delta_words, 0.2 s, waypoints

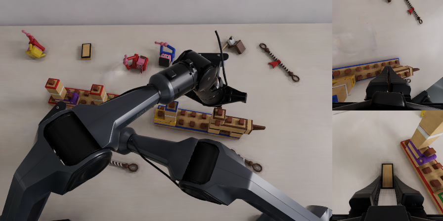R -280 682 292, -56 77 32, 49 -1 87, 31. L 139 590 341, 37 91 20, 90 -30 -31, 0. Camera 698, 0 88 47, 100 0 0

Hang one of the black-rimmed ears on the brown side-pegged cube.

R right 2 up 13 near 4 tipaway 2 ccw 1 tipleft 2 close 31
